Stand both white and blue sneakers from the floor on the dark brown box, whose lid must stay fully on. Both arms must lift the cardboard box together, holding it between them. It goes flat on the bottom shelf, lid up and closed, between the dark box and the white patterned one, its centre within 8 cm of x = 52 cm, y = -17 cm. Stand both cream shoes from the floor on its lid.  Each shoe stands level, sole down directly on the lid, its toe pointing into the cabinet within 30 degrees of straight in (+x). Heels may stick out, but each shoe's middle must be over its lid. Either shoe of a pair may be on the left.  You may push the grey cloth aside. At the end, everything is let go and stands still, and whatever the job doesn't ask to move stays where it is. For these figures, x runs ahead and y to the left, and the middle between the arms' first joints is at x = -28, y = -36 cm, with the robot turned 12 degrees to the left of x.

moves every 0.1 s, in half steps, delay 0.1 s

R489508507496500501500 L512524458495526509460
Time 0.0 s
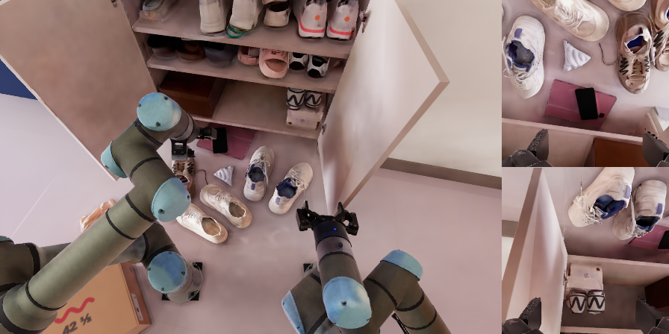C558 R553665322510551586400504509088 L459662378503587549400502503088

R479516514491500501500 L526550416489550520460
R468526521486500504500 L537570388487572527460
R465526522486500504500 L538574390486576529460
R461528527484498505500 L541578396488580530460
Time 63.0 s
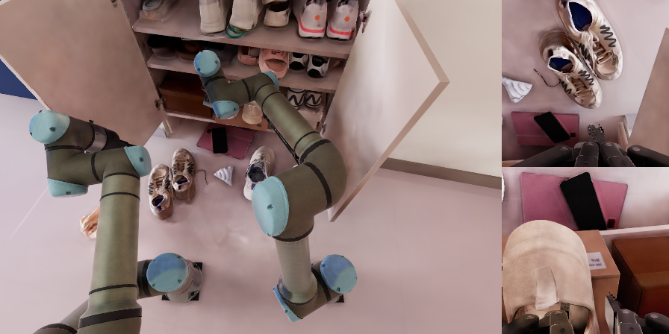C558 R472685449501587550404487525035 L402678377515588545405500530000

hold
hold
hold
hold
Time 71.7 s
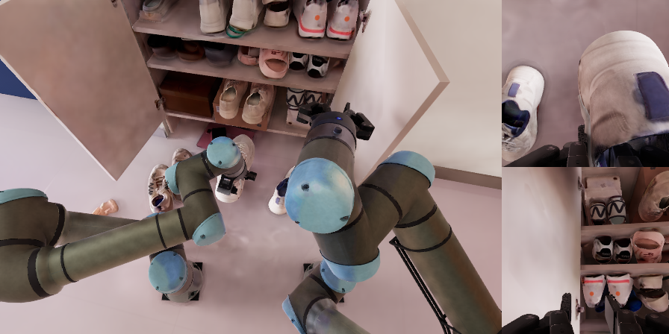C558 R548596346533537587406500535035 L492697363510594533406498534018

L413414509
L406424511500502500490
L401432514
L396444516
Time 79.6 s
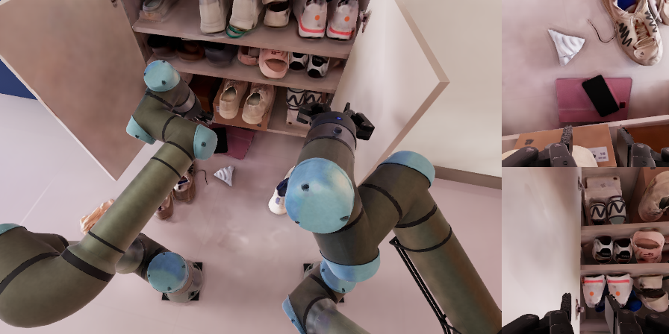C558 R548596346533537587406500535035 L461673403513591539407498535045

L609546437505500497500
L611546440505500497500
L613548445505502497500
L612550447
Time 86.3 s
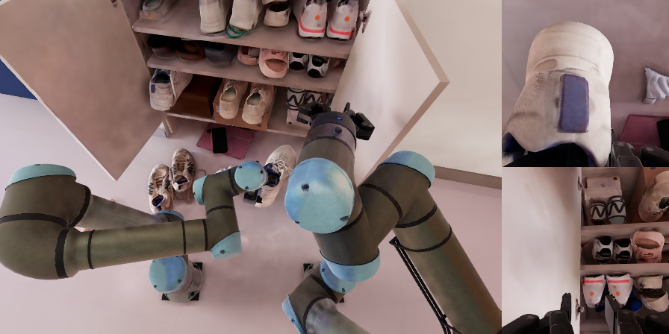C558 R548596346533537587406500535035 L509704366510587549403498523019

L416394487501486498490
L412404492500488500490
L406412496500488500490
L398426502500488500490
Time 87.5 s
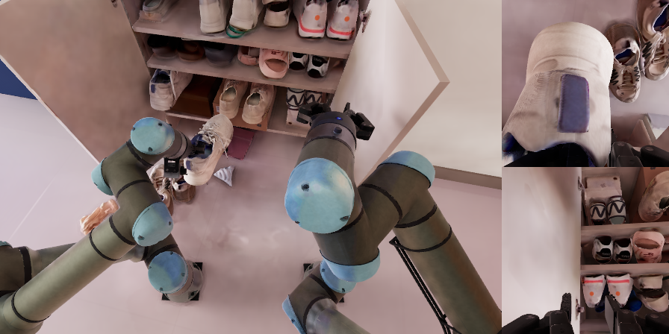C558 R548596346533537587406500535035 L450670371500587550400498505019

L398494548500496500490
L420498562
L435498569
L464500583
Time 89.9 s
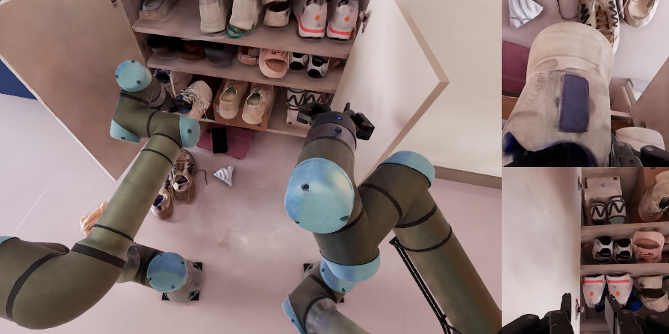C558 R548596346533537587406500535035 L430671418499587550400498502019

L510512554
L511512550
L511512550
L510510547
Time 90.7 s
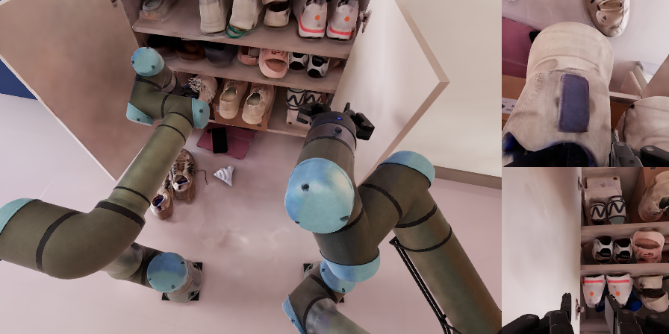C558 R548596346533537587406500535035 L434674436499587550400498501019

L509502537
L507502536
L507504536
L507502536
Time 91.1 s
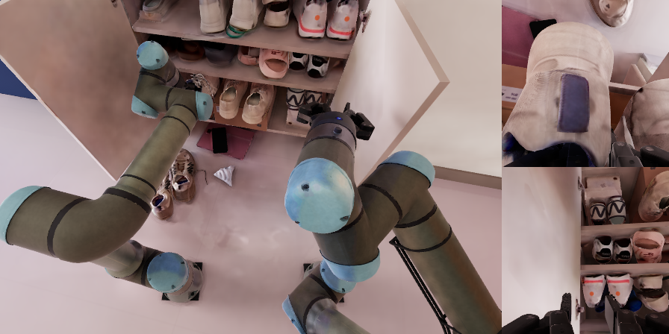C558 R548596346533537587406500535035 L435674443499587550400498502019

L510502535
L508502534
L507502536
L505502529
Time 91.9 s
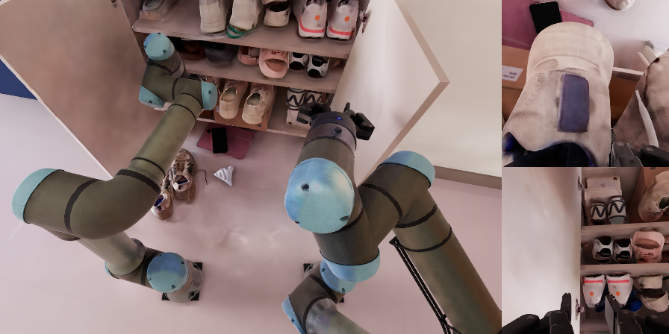C558 R548596346533537587406500535035 L437675452499587550400498502019

hold
hold
hold
L500502500498500499515
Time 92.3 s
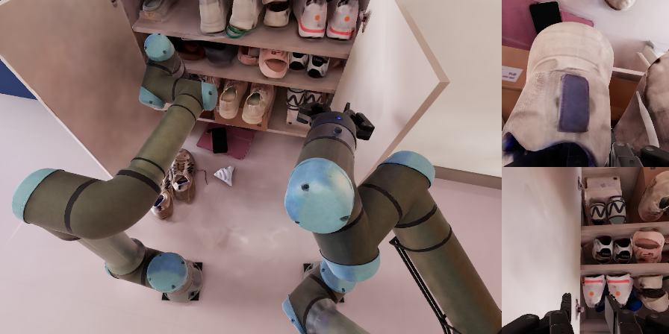C558 R548596346533537587406500535035 L437675452499587550400498502019

L500500500498500499515
L500500500498500499515
L500502500500498500508
hold
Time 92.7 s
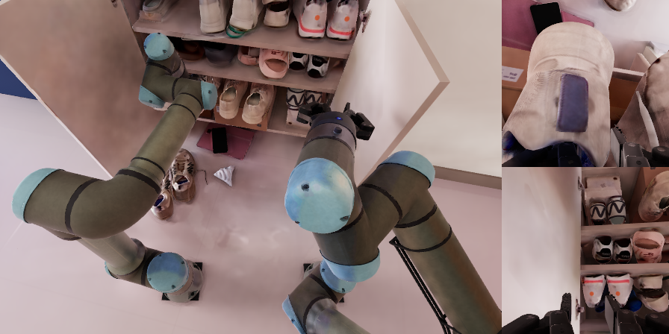C558 R548596346533537587406500535035 L437675452499587549400498501034

hold
hold
hold
L501480490
L501460479
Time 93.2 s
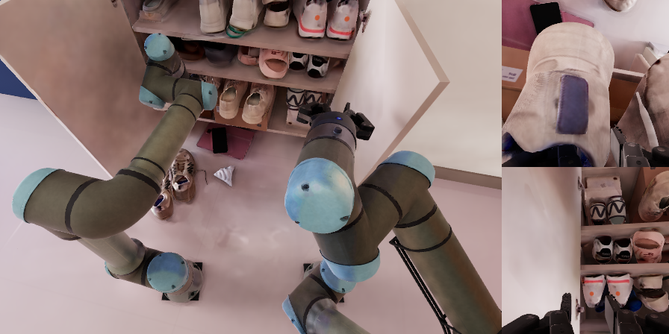C558 R548596346533537587406500535035 L437675452499587549400498501034

L501434465
L499424458
L497414440
L490412429
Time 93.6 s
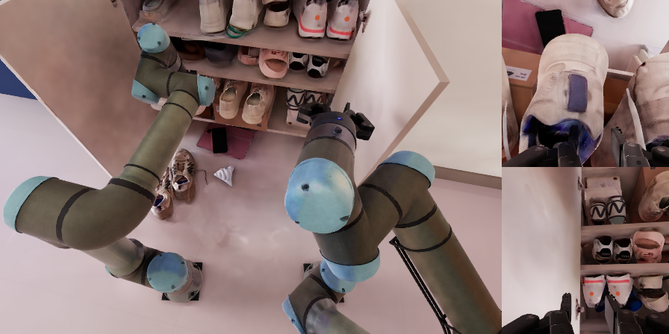C558 R548596346533537587406500535035 L437664446499587549400498501034

L476430408
L462452397
L452476385
L448482382
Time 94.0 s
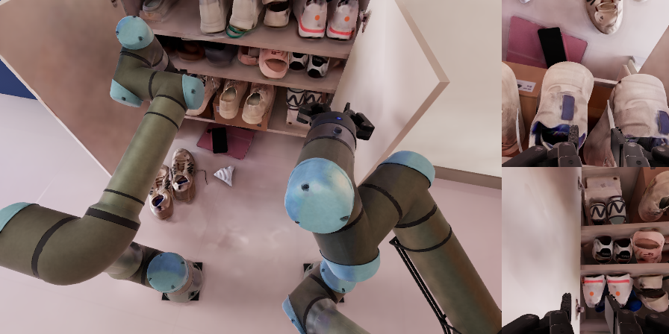C558 R548596346533537587406500535035 L433653429499587549400498501034

L466492424
L485496468
hold
hold
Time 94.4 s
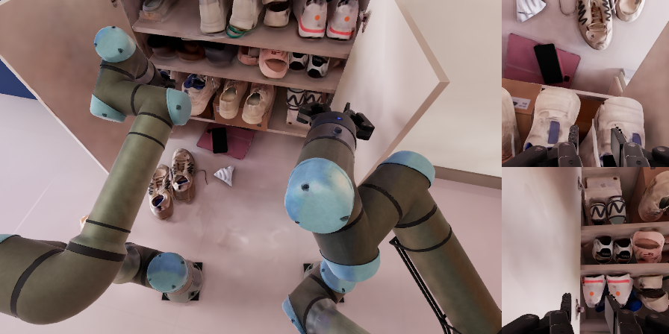C558 R548596346533537587406500535035 L428651417499587549400498501034

hold
hold
hold
hold
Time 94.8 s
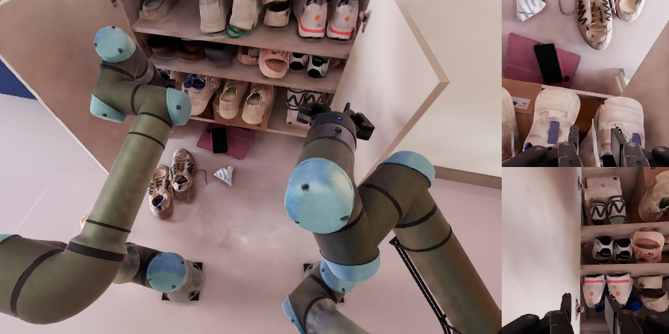C558 R548596346533537587406500535035 L428651417499587549400498501034

hold
hold
hold
hold
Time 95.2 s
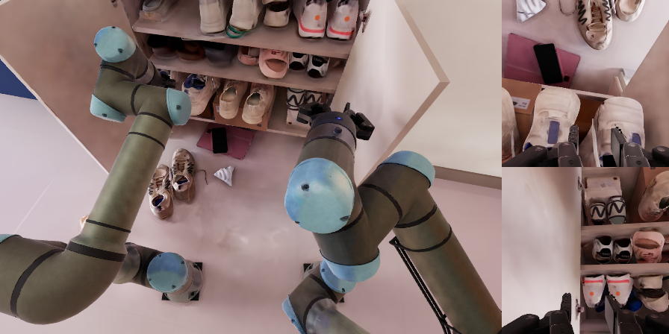C558 R548596346533537587406500535035 L428651417499587549400498501034

hold
hold
hold
hold
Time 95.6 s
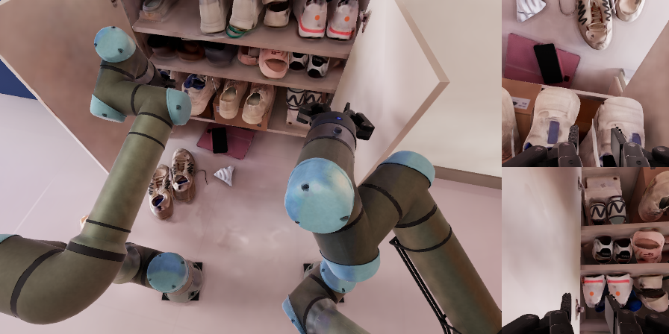C558 R548596346533537587406500535035 L428651417499587549400498501034

done
